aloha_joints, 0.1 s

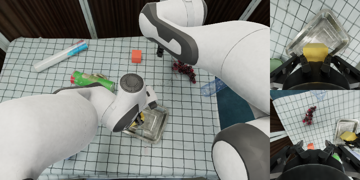R joints -2 31 15 -88 -9 117 78, 682 -124 204, -1 0 -100, -95 31 1, 85. L joints -14 18 -15 -137 8 154 -16, 426 -6 49, -2 -1 -100, -90 -43 2, 57. Camera 208 -14 846, 39 1 -92, 1 -100 0
[-0.253, 0.312, -0.264, -2.398, 0.144, 2.689, -0.287, 0.67, -0.031, 0.541, 0.264, -1.538, -0.149, 2.050, 1.366, 1.00]

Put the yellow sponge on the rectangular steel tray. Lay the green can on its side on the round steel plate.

[-0.278, 0.337, -0.242, -2.374, 0.177, 2.698, -0.330, 0.20, -0.033, 0.543, 0.264, -1.537, -0.148, 2.053, 1.365, 1.00]
